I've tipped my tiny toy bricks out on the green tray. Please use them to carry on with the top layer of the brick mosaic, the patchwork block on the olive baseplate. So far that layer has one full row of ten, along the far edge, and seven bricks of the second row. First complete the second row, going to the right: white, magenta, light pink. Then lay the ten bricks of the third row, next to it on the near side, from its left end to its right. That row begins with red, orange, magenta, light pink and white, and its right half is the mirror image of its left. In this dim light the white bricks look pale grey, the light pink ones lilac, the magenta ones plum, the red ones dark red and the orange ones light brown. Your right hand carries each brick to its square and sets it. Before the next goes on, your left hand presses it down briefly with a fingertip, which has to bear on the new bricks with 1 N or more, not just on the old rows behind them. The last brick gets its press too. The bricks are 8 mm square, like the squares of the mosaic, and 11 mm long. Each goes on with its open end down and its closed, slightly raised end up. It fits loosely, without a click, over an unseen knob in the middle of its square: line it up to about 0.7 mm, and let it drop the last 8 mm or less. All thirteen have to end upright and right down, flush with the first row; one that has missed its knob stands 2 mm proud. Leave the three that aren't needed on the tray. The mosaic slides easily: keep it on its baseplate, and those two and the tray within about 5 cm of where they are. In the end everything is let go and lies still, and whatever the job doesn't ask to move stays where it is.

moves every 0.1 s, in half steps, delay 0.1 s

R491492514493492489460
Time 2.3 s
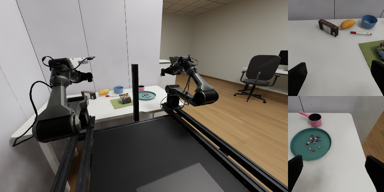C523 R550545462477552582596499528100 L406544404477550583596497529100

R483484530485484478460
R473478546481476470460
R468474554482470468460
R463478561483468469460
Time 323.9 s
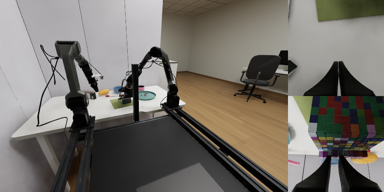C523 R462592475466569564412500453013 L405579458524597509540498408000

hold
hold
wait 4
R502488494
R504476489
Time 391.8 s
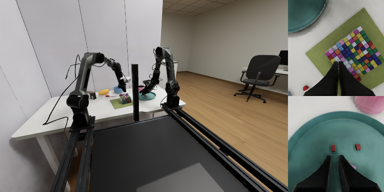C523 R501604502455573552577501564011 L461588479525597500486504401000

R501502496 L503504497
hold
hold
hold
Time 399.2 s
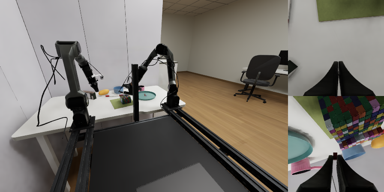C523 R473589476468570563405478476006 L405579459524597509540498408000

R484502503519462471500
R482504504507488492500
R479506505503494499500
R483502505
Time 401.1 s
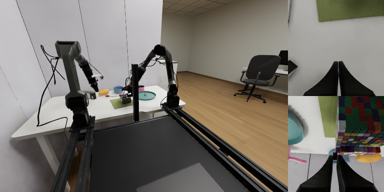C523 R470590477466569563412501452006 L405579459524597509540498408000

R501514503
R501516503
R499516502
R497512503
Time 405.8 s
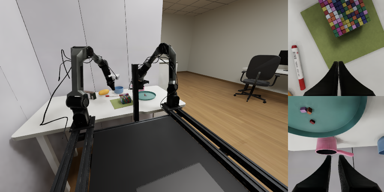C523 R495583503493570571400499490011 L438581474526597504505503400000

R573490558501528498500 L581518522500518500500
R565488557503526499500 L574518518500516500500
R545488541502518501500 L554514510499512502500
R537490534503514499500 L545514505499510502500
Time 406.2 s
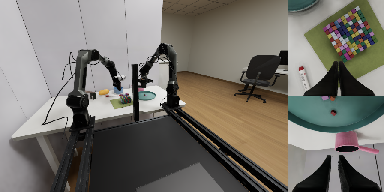C523 R506583512504570571400500506011 L450584478526597502494504400000

R532492528501512498500 L541514504497508501500
R530494528501512498500 L537514503497508501500
R527496525501510498500 L534514499499506502500
R523498519500510500500 L529512497499506502500
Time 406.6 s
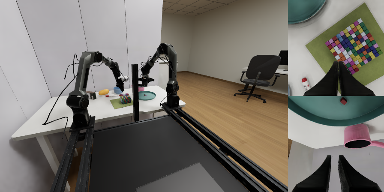C523 R511582517509569571401500513011 L457586479526597501490504401000

R520500516500508500500 L523510500
R517500512500506500500 L520510503
R515500512501506498500 L520508503499504502500
R513500511 L521508501
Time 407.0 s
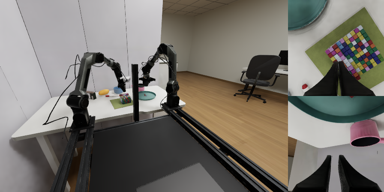C523 R515581520512569571402500517011 L460587479526597500488503401000

R512498513501504498500 L519508500
R510498508 L514508496
R505498504 L508506496
L505504498
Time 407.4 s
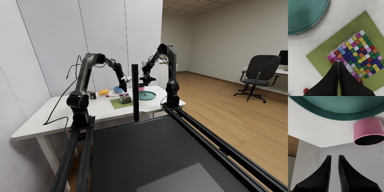C523 R516581522514569571402500519011 L462588480526597499487503401000

L503502497
L503502497
L503504497
L503502499
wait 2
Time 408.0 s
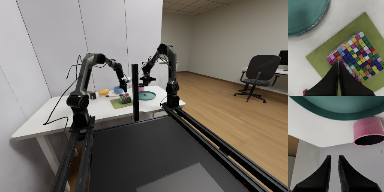C523 R516581522514569571402500519011 L463588479526597499486503401000

hold
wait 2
L511504498
L522506499
L526508499
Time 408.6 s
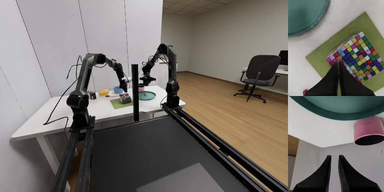C523 R516581522514569571402500519011 L464589479525597499486503401000

L523506502
L516504503
L509504505
L505504504
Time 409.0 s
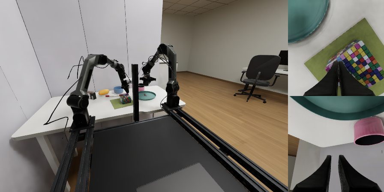C523 R517581522514569571402500519011 L467590479525597498486502401000

L502504505
L502504505
L502504505
L501506504
L501506504
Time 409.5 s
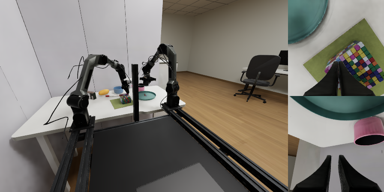C523 R517581522514569571402500519011 L467590478525597498486501401000

L501508504
L501510504
L501512503
L499510502
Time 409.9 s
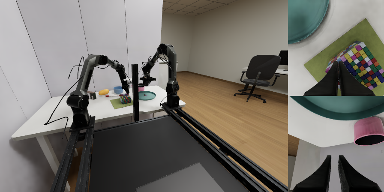C523 R517581522514569571402500519011 L467591479525597498486502401000

L500508500
L500506500
L500506500
L500506500
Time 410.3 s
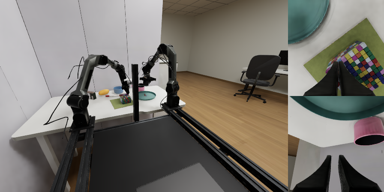C523 R517581522514569571402500519011 L467592479525597498486502401000

L500504500
hold
hold
hold
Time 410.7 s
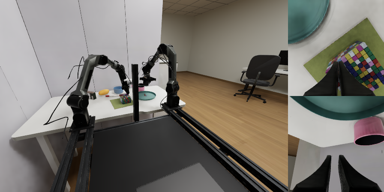C523 R517581522514569571402500519011 L467592479525597499486502401000

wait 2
L500482500
L500462500
L486456493500490494500
L472450488502478488500
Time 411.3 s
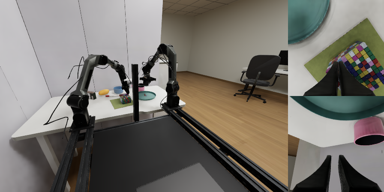C523 R517581522514569571402500519011 L467591479525597499486502401000

L461454484502468484500
L454462486502460482500
L450470485502458482500
L450474480502458484500
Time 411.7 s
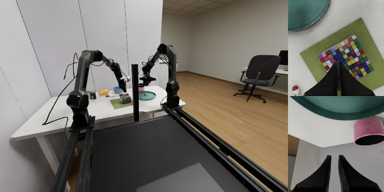C523 R517581522514569571402500519011 L461586475531595502501502400000

L450478480501462485500
L455482482500466487500
L463484485500470489500
L479484495501480492500
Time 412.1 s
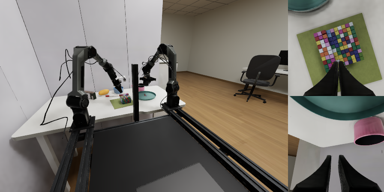C523 R517581522514569571402500519011 L453585470535593508519501402000

L482486496500484494500
L484486497500484494500
L482488496500484494500
L482486496502484494500
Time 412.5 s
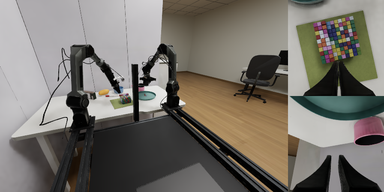C523 R517581522514569571402500519011 L449586468537592510528499404000

L484486498501486496500
L484486498501486496500
L484488497499486496500
L487486500499490496500
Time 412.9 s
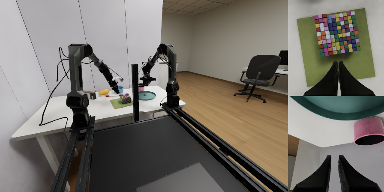C523 R517581522514569571402500519011 L446586466537592512534499406000

L495486502501492496500
L498484506501494496500
L499484504501496496500
L501484504
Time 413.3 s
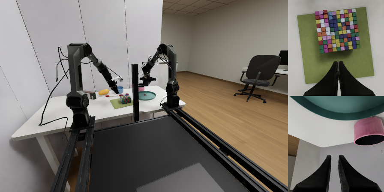C523 R517581522514569571402500519011 L445586466537592513537498407000

L501484504
L501488504
L499490504
L499494504
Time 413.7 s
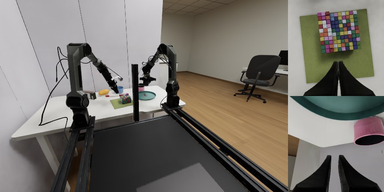C523 R517581522514569571402500519011 L445585466538592514538498407000

L501496503
hold
hold
hold
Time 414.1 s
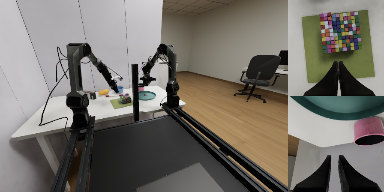C523 R517581522514569571402500519011 L445584467538591515539499408000

hold
R500500500500500500529 L489488496500500500540
R500502500500500500529 L479478493500500500540
R500500500500500500515 L475474491502500501528
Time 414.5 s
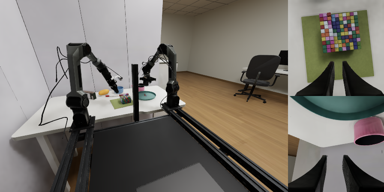C523 R517581522514569571402500519032 L444583466539591514539498408021

L475476491502500501509
L479482493
L480490491
L482492491
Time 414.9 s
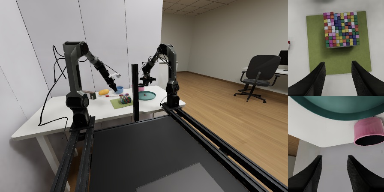C523 R517581522514569571402500519040 L442579466540590516541498409040

L482492491499504504500
L482492491499504504500
L483492494501504504500
L489496496501504504500
